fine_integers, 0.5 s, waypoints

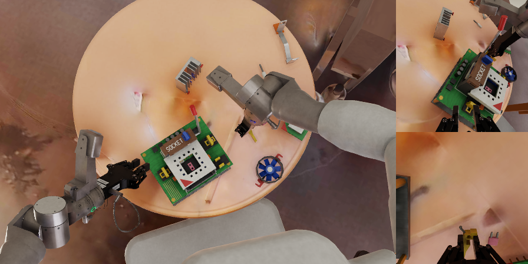R 373 -187 20, -1 1 -100, 42 -91 -1, 14. L 338 98 145, 31 -72 -62, -62 -65 44, 23. Camera 113 32 1304, 22 -7 -97, -30 -95 0
37253,-18684,1963,-30570,-6728,84,1446,33753,9817,14519,22487,-6548,7254,2272

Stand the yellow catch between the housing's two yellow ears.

37470,-17944,7352,-30283,-6183,42,7,33952,9245,21777,20161,-3343,14069,2382
